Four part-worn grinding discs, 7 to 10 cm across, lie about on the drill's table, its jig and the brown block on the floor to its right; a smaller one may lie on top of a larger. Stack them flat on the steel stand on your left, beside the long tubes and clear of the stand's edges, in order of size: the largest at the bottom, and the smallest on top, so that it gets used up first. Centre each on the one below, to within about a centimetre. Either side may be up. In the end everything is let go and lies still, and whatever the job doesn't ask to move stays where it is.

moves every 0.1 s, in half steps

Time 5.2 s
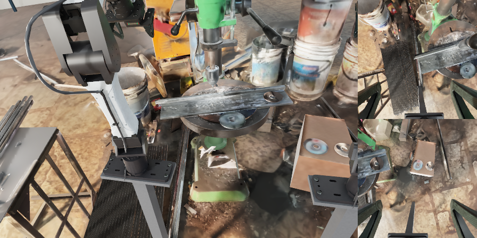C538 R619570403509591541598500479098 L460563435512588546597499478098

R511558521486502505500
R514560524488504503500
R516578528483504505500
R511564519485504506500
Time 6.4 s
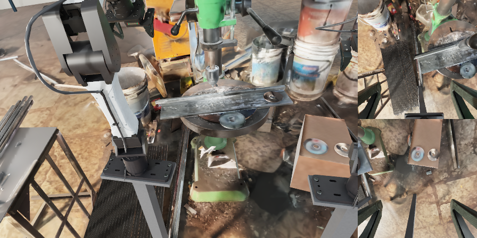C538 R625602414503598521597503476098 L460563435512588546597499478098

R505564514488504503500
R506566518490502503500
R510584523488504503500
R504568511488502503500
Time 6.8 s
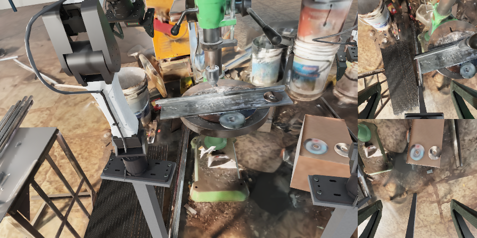C538 R627613417501599516597503474098 L460563435512588546597499478098

R504566511489502501500
R506570518490502500500
R508586519488504503500
R501570508488502503500
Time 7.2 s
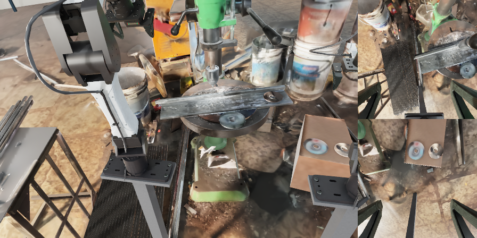C538 R629624420500599511596504473098 L460563435512588546597499478098

R501568508489502501500
R505570514492502501500
R506586515489504501500
R501566508489502501500
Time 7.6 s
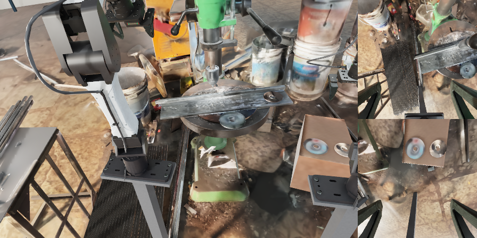C538 R630635422498600506596504472098 L460563435512588546597499478098

R503564510493504499500
R506566518496502499500
R506584518493504499500
R501566508490502500500
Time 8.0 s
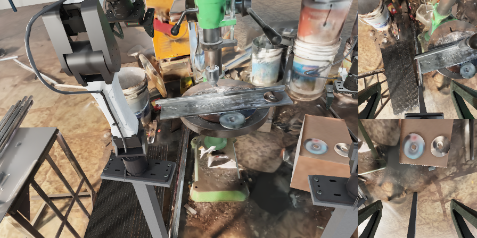C538 R630647423497600502595504470098 L460563435512588546597499478098

R505560517494502498500
R509560527498502496500
R512576530
R506560518
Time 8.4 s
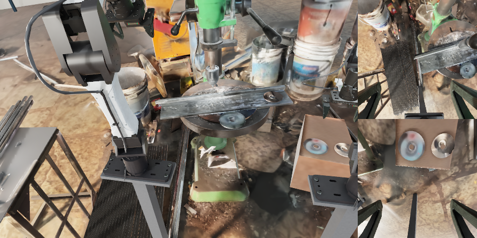C538 R631659425497600500595503469098 L460563435512588546597499478098

R505560517497502498500
R510562526
R511578529500504497500
R505560517
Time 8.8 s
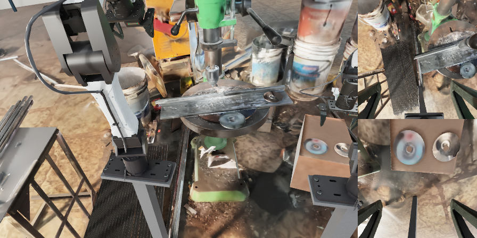C538 R632670426496600498595503468098 L460563435512588546597499478098

R505562517
R510564526501502496500
R510580526501504496500
R505562514
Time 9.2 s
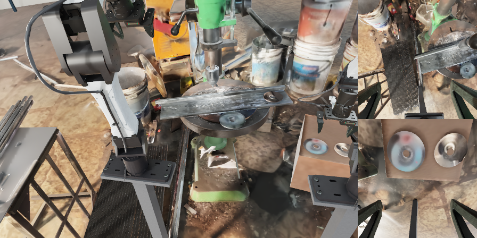C538 R633681428496600498594503467098 L460563435512588546597499478098

R503564512
R507562521502502494500
R506566522503502492500
R500562510
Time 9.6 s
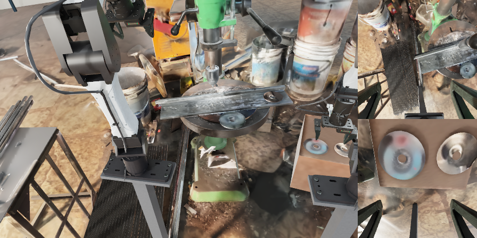C538 R634691429498600498594502466098 L460563435512588546597499478098

R496550512
R494538518
R492530519
R491526518
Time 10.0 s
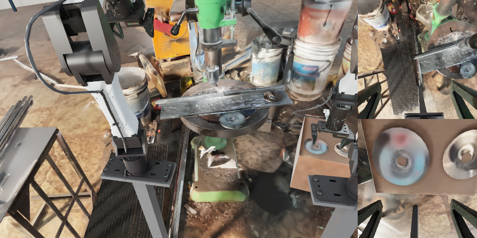C538 R632697430498600498594501466098 L460563435512588546597499478098

R492524514
R493524512
R495524513
R495524513
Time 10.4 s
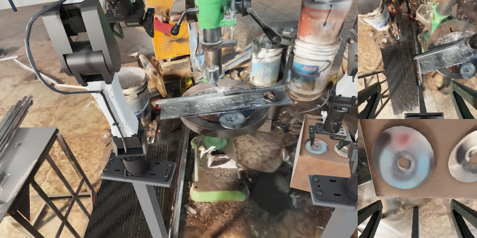C538 R631700430498600498594501466098 L460563435512588546597499478098

R496518512
R497514510
R500508510
R501508511
R500508510
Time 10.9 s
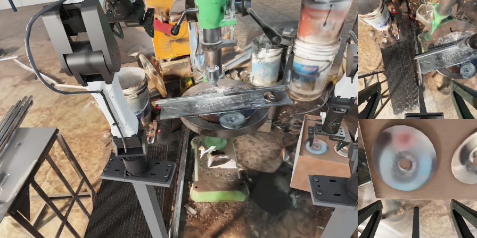C538 R631701431498600498594501465098 L460563435512588546597499478098

R500508510
R499506507
R500504503
hold
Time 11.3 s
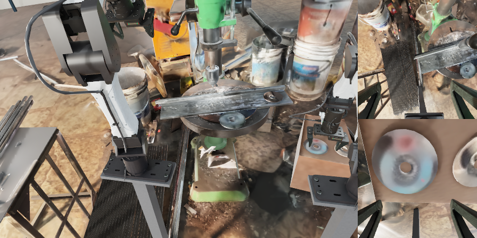C538 R630702432499600498594500465098 L460563435512588546597499478098

hold
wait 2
R489514507
R481526511
R474530510
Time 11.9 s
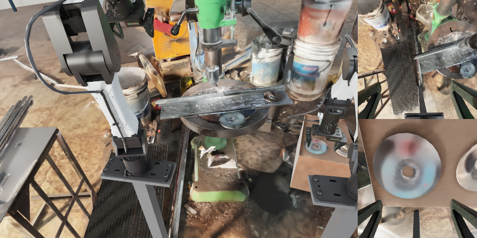C538 R629704433500600499594500466098 L460563435512588546597499478098

R479520504
R489516504
R499516507
R501518506
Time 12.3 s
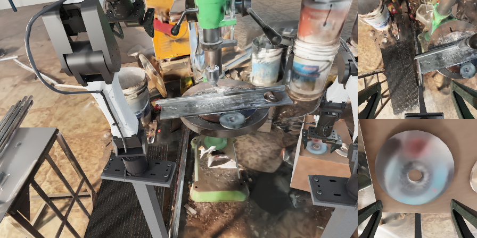C538 R627707434500600498594500466098 L460563435512588546597499478098

R497514500
R498514499
R500514503
R499516504
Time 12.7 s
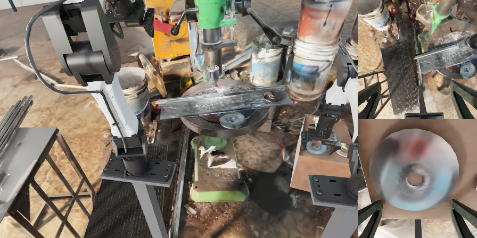C538 R627710434500600498594500465098 L460563435512588546597499478098

R499514502
R498510499
R498510493
R496510492
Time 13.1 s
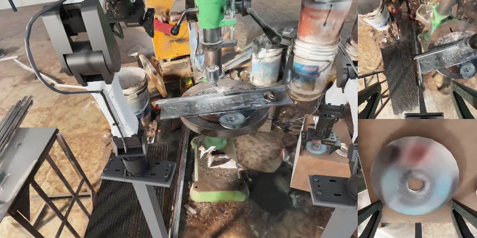C538 R628710436500600499594500465098 L460563435512588546597499478098

R496510492
R496510489
R496510489
R494508488
R496508489
R498508493
R498508499
R501506506
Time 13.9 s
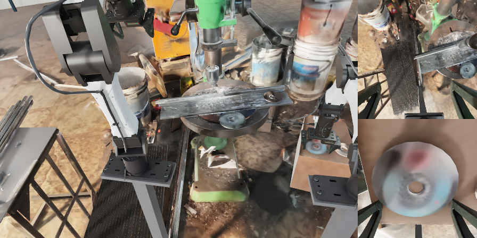C538 R628710437500600500594500465098 L460563435512588546597499478098

R501506506
R499506502
R498506496
R496506492
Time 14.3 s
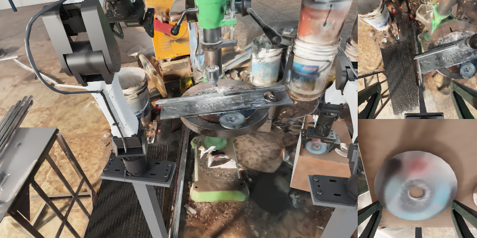C538 R628710439500600500594500465098 L460563435512588546597499478098

R497506490
R497506490
R497506490
R497506490
R497506490
R497506490497502500477
R497506490497502500477
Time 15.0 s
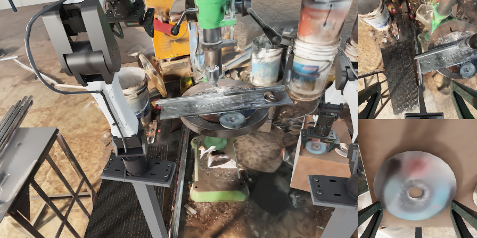C538 R628710439500600500594500465095 L460563435512588546597499478098

R496508489497502500481
R496506489497502500481
R496506489496502502481
R496508489
R496506489
R497506490
R497506490
R497496490
R497484490
R496464492
